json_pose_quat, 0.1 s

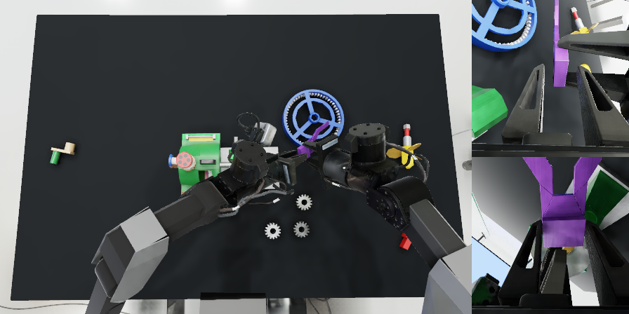R 431 -157 161, 41 46 -79, -79 -26 -56, 34. L 423 -134 166, 42 -78 -47, -32 -61 73, 26. Camera 325 3 853, 14 0 -99, 0 -100 0
{"right": {"position": [0.431, -0.157, 0.161], "rotation": [0.322, -0.792, 0.516, -0.048], "gripper": 0.034}, "left": {"position": [0.423, -0.134, 0.166], "rotation": [0.441, 0.855, -0.046, 0.269], "gripper": 0.026}}

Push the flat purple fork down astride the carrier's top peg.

{"right": {"gripper": 0.000}, "left": {"position": [0.423, -0.142, 0.162], "rotation": [0.441, 0.855, -0.049, 0.267], "gripper": 0.025}}
